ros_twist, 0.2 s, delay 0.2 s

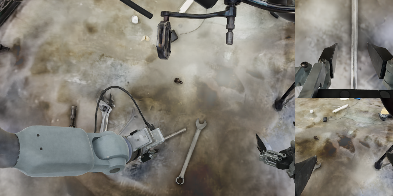R 299 -314 241, 78 25 -57, 30 -95 0, 101. L 285 -10 12, 19 -38 -91, -90 -44 0, 43. Camera 136 9 1332, 21 0 -98, 1 -100 0

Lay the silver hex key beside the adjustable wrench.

right_twist: {linear: {x: 0.000, y: 0.000, z: 0.000}, angular: {x: 0.00, y: 0.00, z: 0.00}}
right_gripper: {position: 0.101}
left_twist: {linear: {x: 0.003, y: -0.002, z: 0.003}, angular: {x: 0.00, y: 0.00, z: 0.00}}
left_gripper: {position: 0.000}
